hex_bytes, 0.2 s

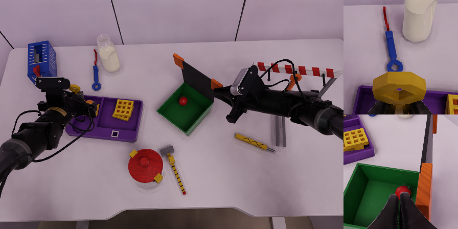R 102 679 393, -77 47 44, 50 1 86, 0. L -278 700 403, 5 62 79, 100 -2 -5, 14. Camera 850, -3 90 44, 100 3 0

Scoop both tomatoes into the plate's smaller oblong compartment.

800800800800800800FFF83F8078987F06B0819FFF
